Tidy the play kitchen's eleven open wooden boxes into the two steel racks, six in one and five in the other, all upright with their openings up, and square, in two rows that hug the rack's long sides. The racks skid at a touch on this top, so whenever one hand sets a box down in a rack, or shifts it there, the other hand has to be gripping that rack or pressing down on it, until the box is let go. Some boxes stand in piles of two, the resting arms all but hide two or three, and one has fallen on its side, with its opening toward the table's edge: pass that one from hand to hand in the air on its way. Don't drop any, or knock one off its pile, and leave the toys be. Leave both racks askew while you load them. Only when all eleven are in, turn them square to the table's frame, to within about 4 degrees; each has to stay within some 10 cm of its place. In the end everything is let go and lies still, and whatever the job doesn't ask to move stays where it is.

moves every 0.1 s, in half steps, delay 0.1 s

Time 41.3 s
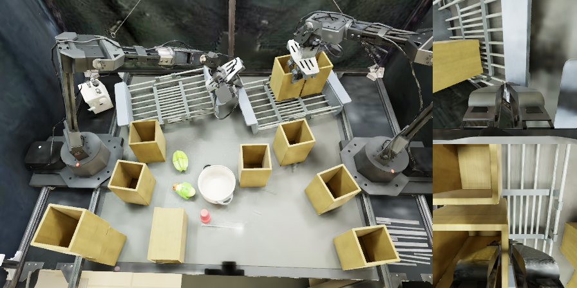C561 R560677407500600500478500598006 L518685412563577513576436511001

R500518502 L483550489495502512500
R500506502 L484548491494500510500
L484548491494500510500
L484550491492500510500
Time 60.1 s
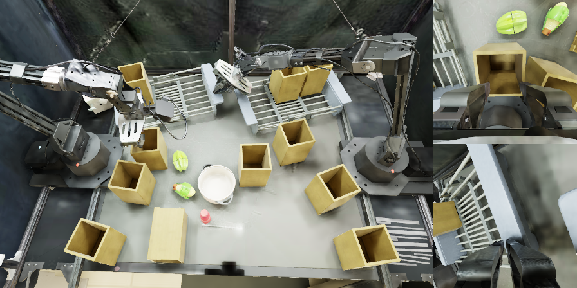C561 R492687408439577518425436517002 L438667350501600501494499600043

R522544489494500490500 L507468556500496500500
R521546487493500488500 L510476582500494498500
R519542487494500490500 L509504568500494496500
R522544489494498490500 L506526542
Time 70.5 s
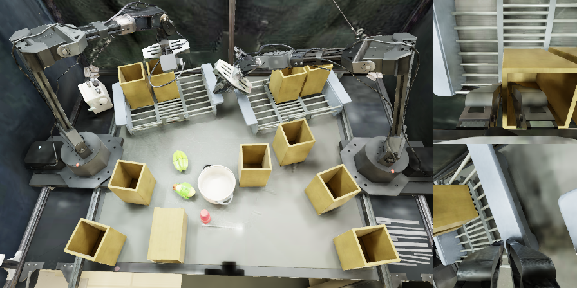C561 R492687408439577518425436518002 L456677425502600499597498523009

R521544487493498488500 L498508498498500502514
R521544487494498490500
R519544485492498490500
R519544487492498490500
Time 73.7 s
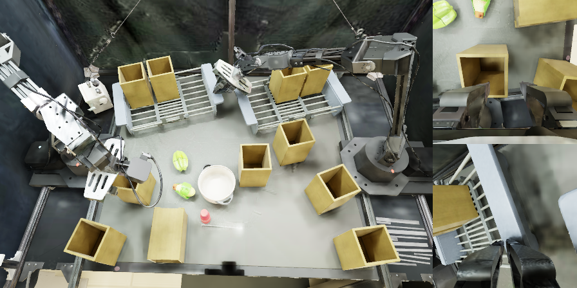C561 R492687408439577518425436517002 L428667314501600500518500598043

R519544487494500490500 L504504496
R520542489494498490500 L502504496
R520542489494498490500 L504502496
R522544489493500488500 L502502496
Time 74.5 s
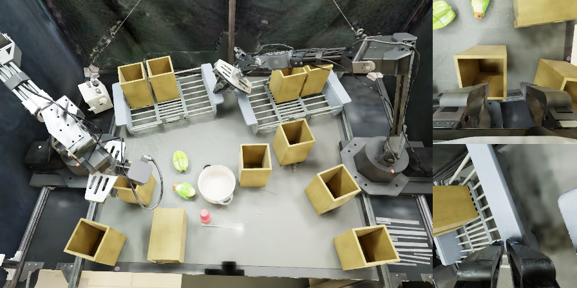C561 R492687408439577518425436518002 L428668314501600501519499598043

R521546487493498488500
R521546487493498488500 L502522500
R521544487494498490500 L500546500
R521544487494498490500 L500564502500498500489
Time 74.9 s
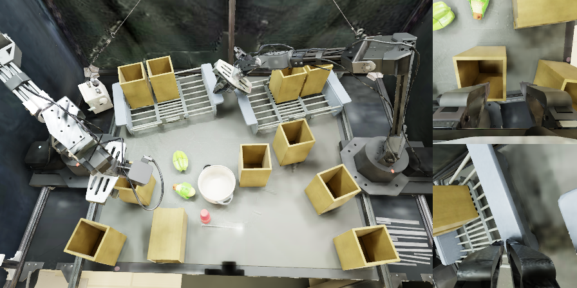C561 R492687408438577518425436517002 L429671313502600500519500598043

R520544489493500488500 L498568502500498500489
R521544487493500488500 L496564502500500500485
R521544487493498488500 L496558504500500502490
R522546489494498490500 L496538504502498502495
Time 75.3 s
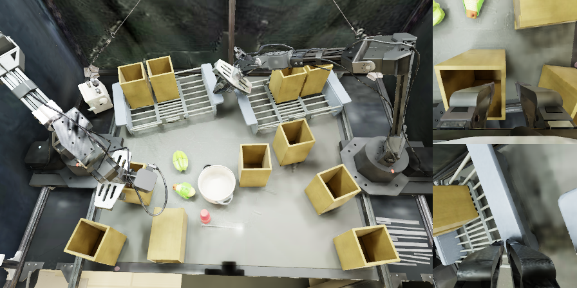C561 R492687408439577518425436518002 L429681313502600500518500598024

R521546487493498488500 L496518504
R519544485493498488500 L496508504
R520542489494500490500 L496504504
R521544487492500490500 L494506504500500502476
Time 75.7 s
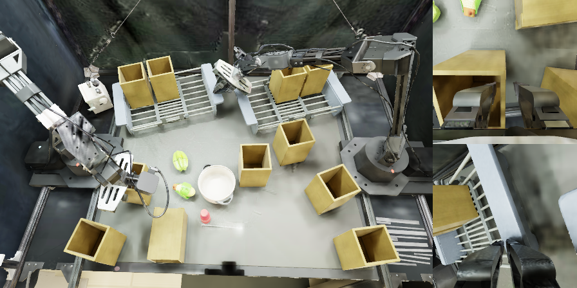C561 R492687408439577518425436517002 L429683313502600500518499598024

R519542487494500490500 L496504504500500500476
R520542489494500490500 L498502504500500500489
R519544485493498488500 L498502502500502502494
R521544487493498488500 L498502502500500502494
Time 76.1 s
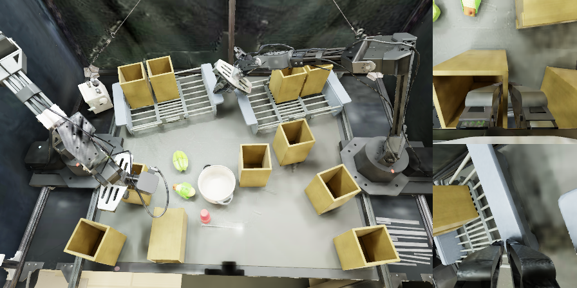C561 R492687408438577518425436517002 L429683313502600500518499598006

R521544487493498488500 L498502502500500500494
R519542487494500490500 L498470502
R521546487493498488500 L498436502
R521544487493498488500 L500390500
R521546487491500488500 L506360494
R519542487494500490500 L506346496
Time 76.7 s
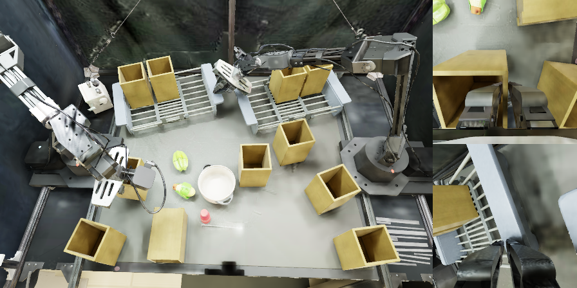C561 R492687408438577518425436517002 L428670314500600502517498598006

R519542487494498490500 L506340496
R521546487493498488500 L514340509
R521546487493500488500 L523344523498498496494
R520542489494500490500 L549372556498492496494
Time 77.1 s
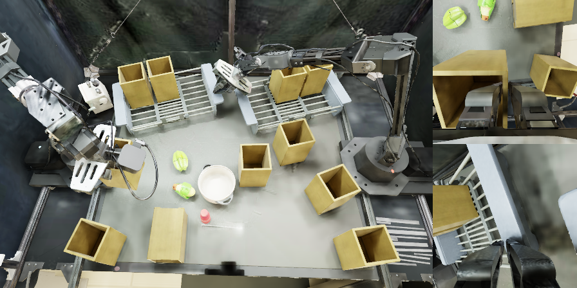C561 R492687408439577518425436517002 L429644315500600501518499598006

R519544487493498488500 L572402581498488496494
R520542489494500490500 L589444602500484498494
R519544487494498490500 L595470612500482498494
R521544487494498490500 L592484618500482498494
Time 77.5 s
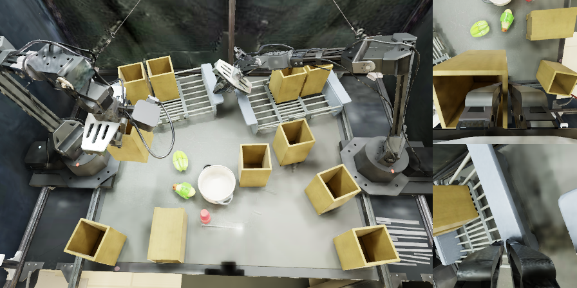C561 R492687408439577518425436517002 L443633331500600501510499599006

R519542487494498490500 L590486622500482496494
R521544487493500488500 L582486624500484496494
R521544487494500490500 L578486628500484496494
R519544487493500488500 L572486631500484496494
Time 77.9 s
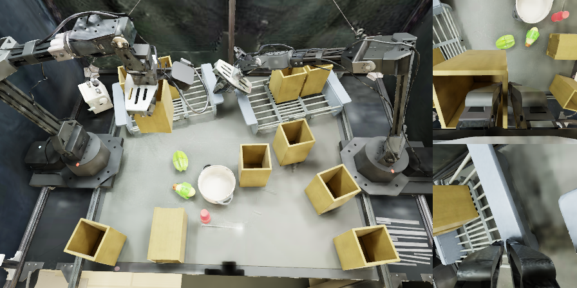C561 R492687408438577518425436517002 L457632353499600501500499600006

R521544487491498488500 L568486635500482496494
R521544487493498488500 L560486637500484496494
R519544487494498490500 L555486640500484496494
R519542487494498490500 L547484642500484494494
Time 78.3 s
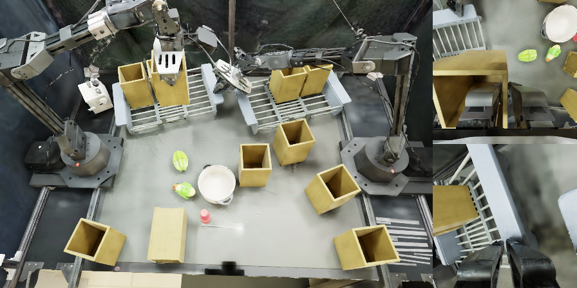C561 R492687408439577518425436517002 L468633378499600501490499600006

R519542487494498490500 L541482642502484494494
R521544487494500490500 L533490641502486496494
R520542489494500490500 L529496641502486496494
R521544487493500488500 L517534617502488494494
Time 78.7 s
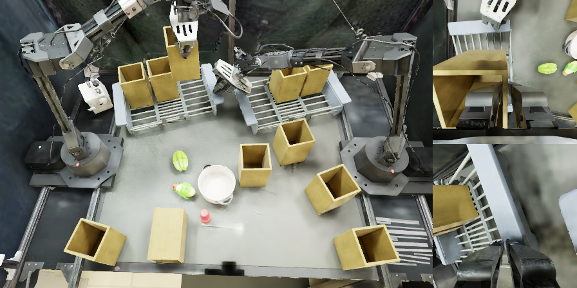C561 R492687408438577518425436517002 L475634403498600500481499598006

R519542487494498490500 L506572596502490494494
R519544487494498490500 L499600554504496494494
R521544487493498488500 L491616524
R521544487493500488500 L490592502502502494494
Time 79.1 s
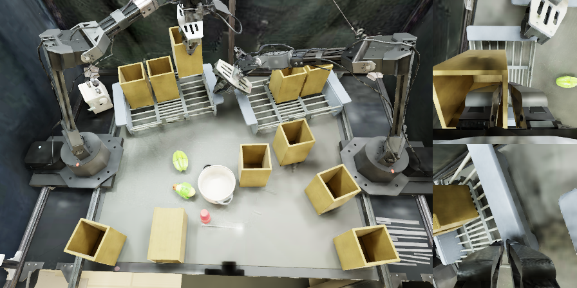C561 R492687408438577518425436517002 L475655416497600500476499597006

R521546487493500488500 L490558496504500492494
R519544487494498490500 L494512498506500490494
R519544487492498490500 L496482502506500492494
R520544489494498490500 L498466502506500492494
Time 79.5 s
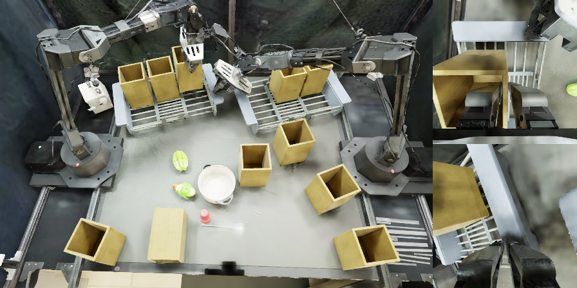C561 R492687408438577518425436517002 L474666415497600499476500597006

R522546489493500488500 L500462500506500492494
R522542489493500488500 L500464500506500492494
R519542487494500490500 L500464502504500492494
R520542489494498490500 L500474500504500494494
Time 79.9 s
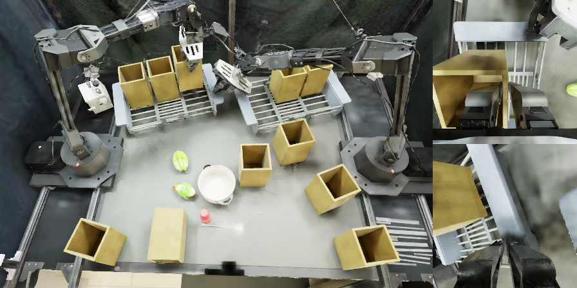C561 R492687408438577518425436518002 L474663415499600501476499597006

R519544487493498488500 L500484502
R521546487493498488500 L500490502
R519542487494500490500 L502496502
R521544487493498488500
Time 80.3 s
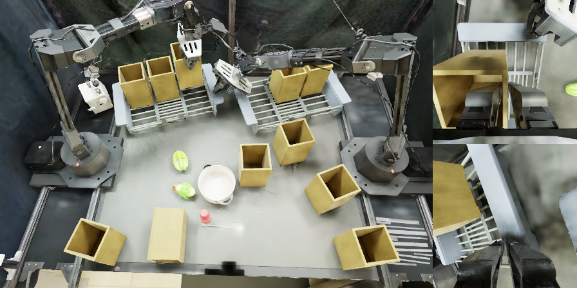C561 R492687408438577518425436517002 L474662415500600501476499597006

R522544489493498488500
R519544487493500488500
R519542487494498490500
R519542487494498490500
R522544489494500490500
R519544487494500490500
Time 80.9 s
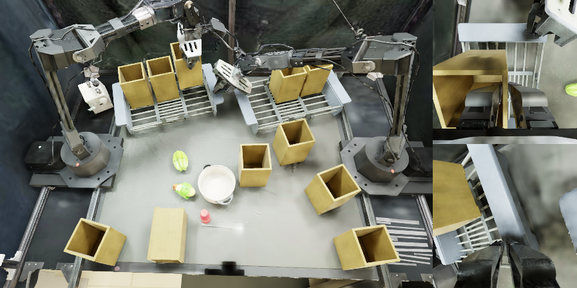C561 R492687408438577518425436517002 L474662415500600502476499597006

R522544489493500488500
R522544489493500488500
R522542489494498490500 L500494500500502496494
R519542487494498490500 L498488500500502494494
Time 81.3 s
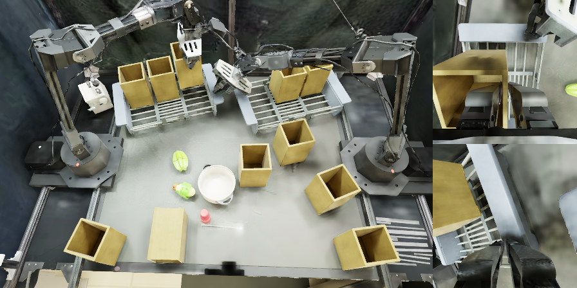C561 R492687408439577518425436517002 L474662416501600502476498597006

R521544487492500490500 L496484500498502494494
R519544485491498488500 L496488500
R519544487493498488500 L498502496
R519544487493498488500 L498508500
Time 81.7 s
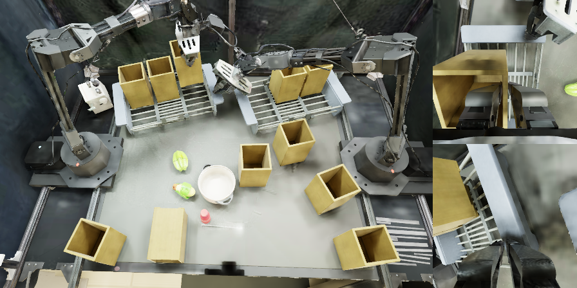C561 R492687408439577518425436517002 L473660416504600502476499597006

R521544487493500488500 L500516496
R519544487494500490500 L500520496
R522544489494500490500 L498524496
R521544487492498490500 L496526494
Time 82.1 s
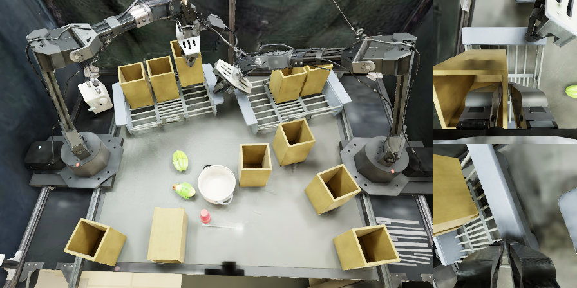C561 R492687408439577518425436518002 L474661417505600502476499597006

R522544489494498490500 L496528494
R519542487494498490500 L496526496
R519544485493498488500 L496528496
R521544487493500488500 L494528498
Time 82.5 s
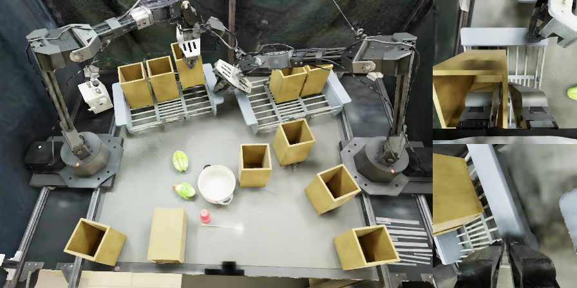C561 R492687408438577518425436517002 L474663417505600503477499597006

R522544489493500488500 L494530500
R520542489494500490500 L494532498
R519542487494498490500 L492534498
R519542487494498490500 L492536498
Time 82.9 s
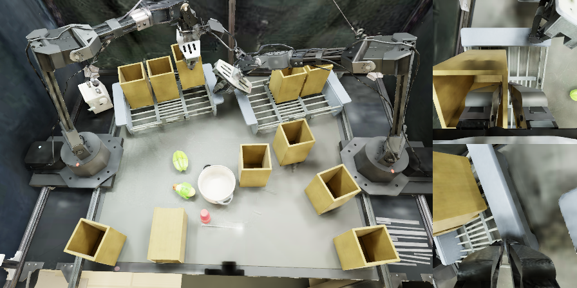C561 R492687408438577518425436517002 L474665418506600503477498597006

R521544487493498488500 L492536498
R522544489493500488500 L494538498
R519544487493498488500 L494540496496502504494
R519544487494498490500 L492540498
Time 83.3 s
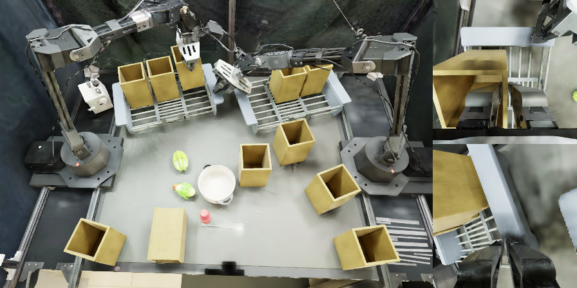C561 R492687408439577518425436517002 L473667418506600503477498597006

R521544487494498490500 L494538496494502504494
R521544487493498488500 L492536496494500504494
R522544489493500488500 L494538494494500504494
R522544489493500488500 L494544492494502506494
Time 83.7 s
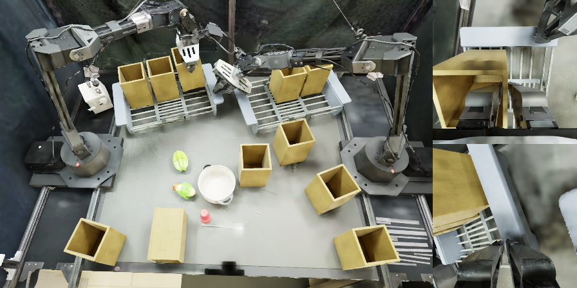C561 R492687408438577518425436517002 L473670419507600503477498597006

R522544489493500488500 L496544494496502506494
R521546487493498488500 L494538492494500506494
R521544487492500490500 L494532492494500506494
R521544487492500490500 L494530492494502506494
